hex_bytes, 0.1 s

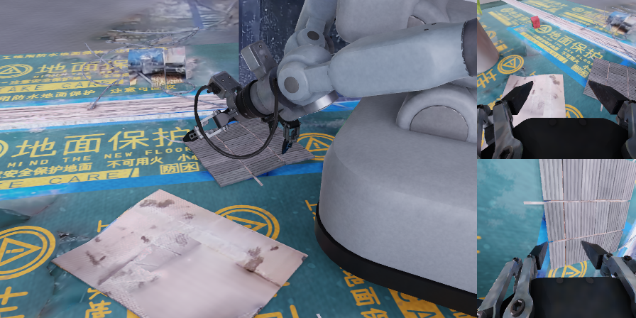R 104 597 1094, -15 94 30, -42 -34 84, 67. L -80 440 860, -65 59 47, 58 -1 81, 101. Camera 674, 0 51 86, 100 0 0

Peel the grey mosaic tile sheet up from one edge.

7F47E183980080080056A800800800800800800000
